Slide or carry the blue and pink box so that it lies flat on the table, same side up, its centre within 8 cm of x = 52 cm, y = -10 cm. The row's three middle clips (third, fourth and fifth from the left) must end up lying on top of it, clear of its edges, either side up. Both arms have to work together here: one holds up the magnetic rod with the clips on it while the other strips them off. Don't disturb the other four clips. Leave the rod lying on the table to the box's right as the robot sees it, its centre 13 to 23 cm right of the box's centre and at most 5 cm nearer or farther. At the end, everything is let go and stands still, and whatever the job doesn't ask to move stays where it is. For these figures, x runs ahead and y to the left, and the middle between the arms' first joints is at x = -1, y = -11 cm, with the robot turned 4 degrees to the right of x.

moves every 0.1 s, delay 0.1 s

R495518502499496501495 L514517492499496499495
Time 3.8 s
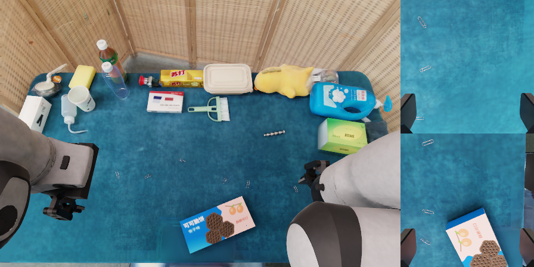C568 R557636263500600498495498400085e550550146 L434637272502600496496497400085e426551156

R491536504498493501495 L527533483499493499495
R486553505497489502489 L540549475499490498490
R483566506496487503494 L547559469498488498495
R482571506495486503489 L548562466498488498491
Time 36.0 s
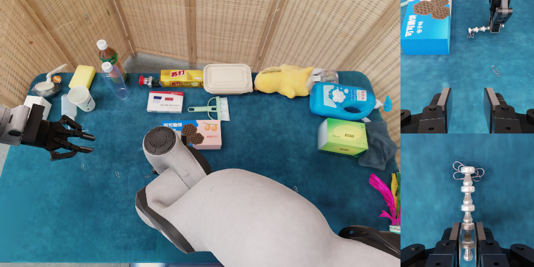C568 R476700292500600500600500499012e530559226 L417668309577564499499499400028e410552226

R434488469500506500490
R443490478499506500490
R459492490499505500490
R470495498499503500490
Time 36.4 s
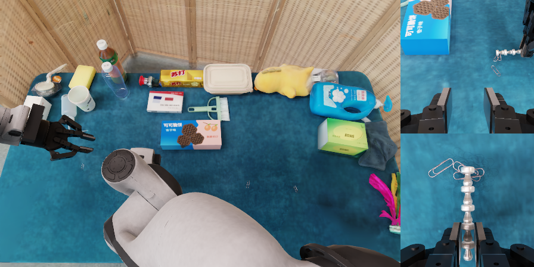C568 R457698280500600501600500493012e524559222 L417668309577564499499499400028e410552226

R481496504
R487496506
R490495507
R491494507
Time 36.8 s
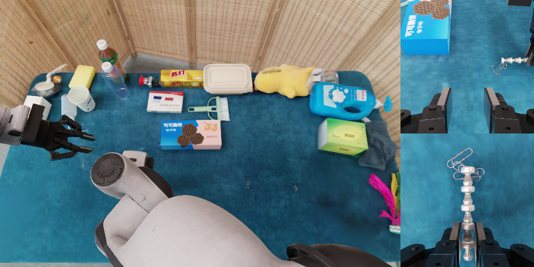C568 R453699278500600501600500491012e522560222 L417668309577564499499499400028e410552226

R492494506
R492494505
R494496503
R497499501
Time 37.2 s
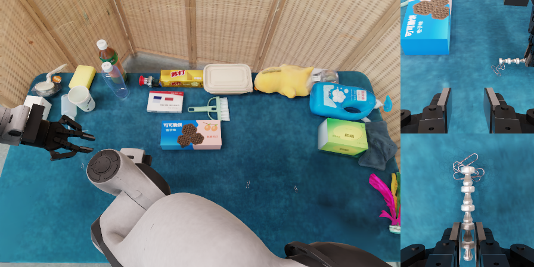C568 R452697280500600500600500491012e521560222 L417668309577564499499499400028e410552226

hold
R501502500
R502501500
hold
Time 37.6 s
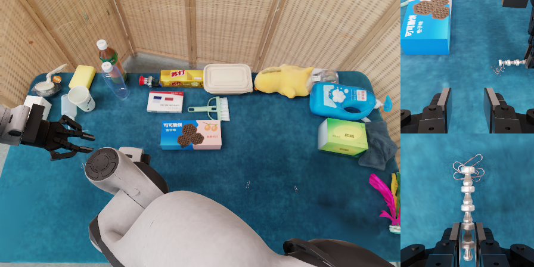C568 R451697280500600500600500491012e521561223 L417668309577564499499499400028e410552226

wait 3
R500501502
R501504504
R501507506
R502509508
R501509507
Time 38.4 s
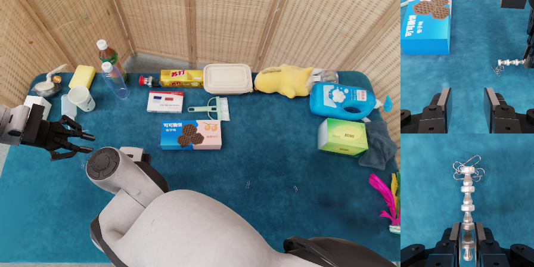C568 R452698280500600500600500491012e521561223 L417668309577564499499499400028e410552226

R500507506
R499505505
R498503504
R498502504
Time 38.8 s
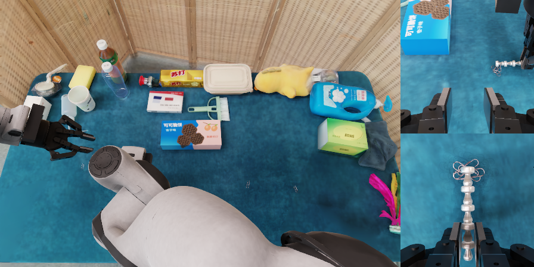C568 R452699281501600499600499490012e521562224 L417668309577564499499499400028e410552226

R499501503
R499502503
R500501502
hold
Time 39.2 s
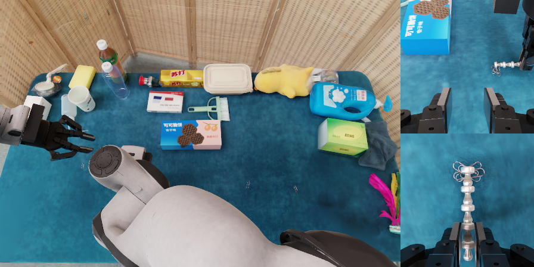C568 R452700282500600500600500490012e521562225 L417668309577564499499499400028e410552226

hold
hold
hold
R499502499
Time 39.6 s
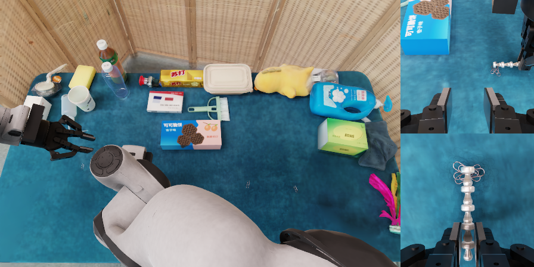C568 R452700282500600500600500490012e521562225 L417668309577564499499499400028e410552226

R500504499
R500505500
R501506500
R501505500
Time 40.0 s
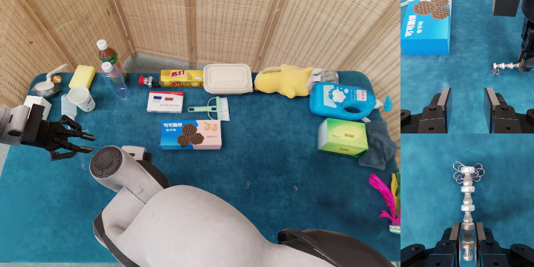C568 R452701282500600500600500491012e520563225 L417668309577564499499499400028e410552226

R500503500
hold
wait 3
R506483504 L522504507
R512464508 L544508513
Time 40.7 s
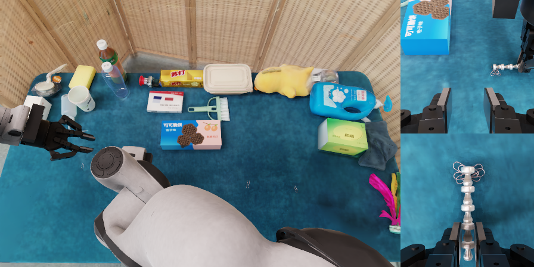C568 R452701282500600500600500491012e521563225 L417668309577564499499499400028e411552227

R523452513500496500490 L565512519
R535443515499491499490 L578515523
R553451518498478499490 L581517523
R567465519498466500490 L578516522501497501500
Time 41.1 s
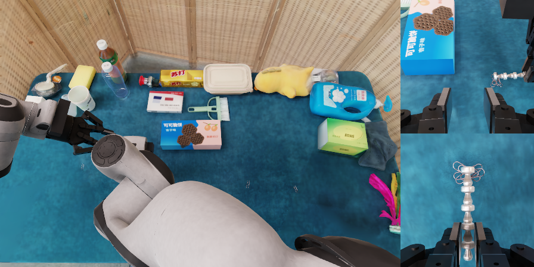C568 R456692289500600502600500499012e525560224 L434670314577564497497499400028e414553229

R579481523497456500490 L574516521501496501500
R586492524497451499490 L571515521501496500500
R585497528497448500490 L570515521501496500500
R580497532497447500490 L570515522501496500500
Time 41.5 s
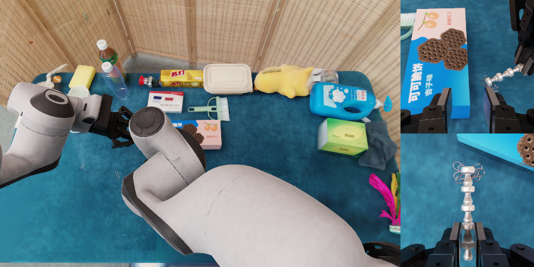C568 R478687302501600502590498543012e534556223 L458675320577564498498499400028e420554234

R573496537498446501490 L571515525501496500500
R568496541498446501490 L572514528501497500500
R561498548498446500490 L571515528501497499500
R556500553498445500490 L570515527501497499500
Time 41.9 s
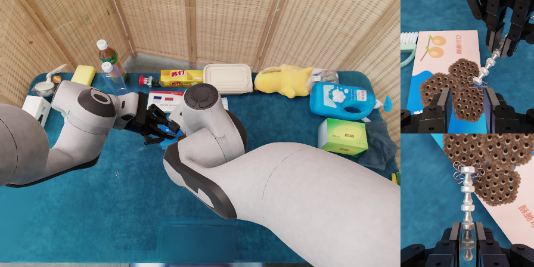C568 R503686315500600502553498585012e544557227 L480679325576565498498499400028e426557239

R544504549497453500490 L561516522501496499500
R533506543497460500490 L553517518501496499500
R516507526497475500490 L541515514501496499500
R503507512497486501490 L532512511500496499500
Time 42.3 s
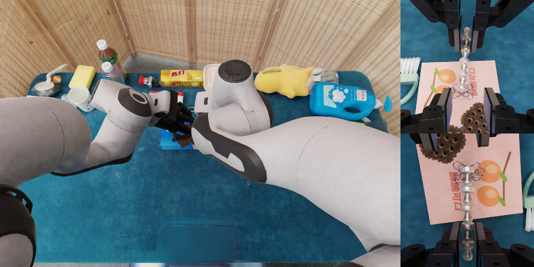C568 R519687330501600502507498600012e550561234 L499684329576565498498499400028e431563246

R495503501497494501490 L521507510501496499500
R494498496497497500490 L515503510501496499500
R496495496 L508500509501497499500
R498494496 L505498508501497499500
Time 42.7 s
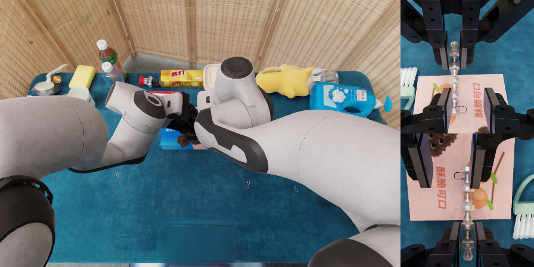C568 R519690333500600502499498600012e552564238 L505687330576565498498499400028e433566249

R499495496 L503497507501497499500
R500495496 L503497507501497499500
R500496496 L502497506501497499500
R501496497 L502497506501497499500
